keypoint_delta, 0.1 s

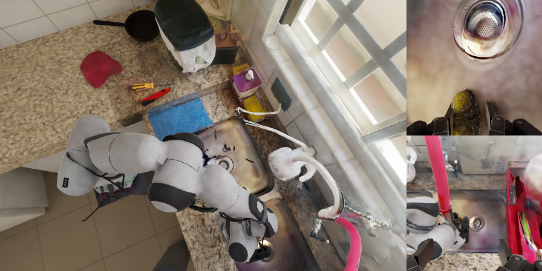R 185 584 -290, 45 87 21, 39 2 -92, 88. L 264 1095 -138, 41 90 11, -83 42 -35, 43. Camera 978, 0 95 30, 100 0 0

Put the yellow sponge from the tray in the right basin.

L475457496497502499504498503
